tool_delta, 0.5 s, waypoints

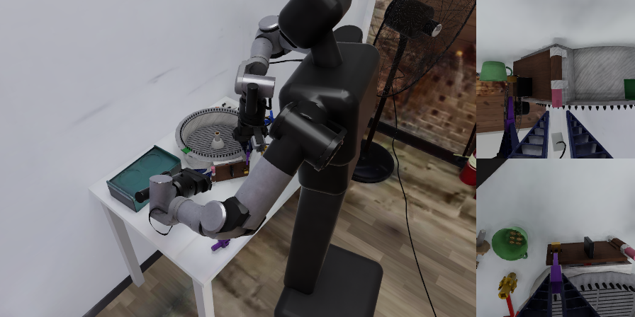R 41 894 956, -1 100 -7, -96 -3 -26, 12. L -104 940 901, 41 48 78, -88 -1 47, 22. Camera 1044, 0 70 72, 100 -1 0

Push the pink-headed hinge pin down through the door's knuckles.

R500504516503496498488 L500500500500500500499
